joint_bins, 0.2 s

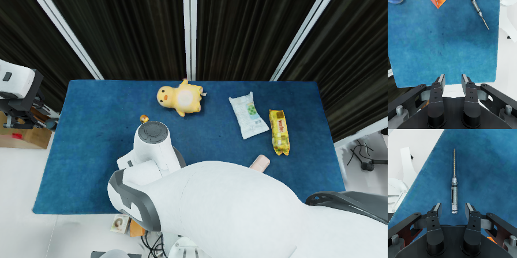R joints 34 18 16 -134 22 153 -140, 320 173 73, -15 21 -97, 82 57 0, 44. L joints 23 -15 0 -132 0 117 69, 422 437 309, -1 0 -100, -100 0 1, 32. Camera 197 5 833, 39 1 -92, 6 -100 2

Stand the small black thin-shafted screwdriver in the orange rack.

130 142 129 131 128 140 128 133 128 128 128 128 128 128 128 94
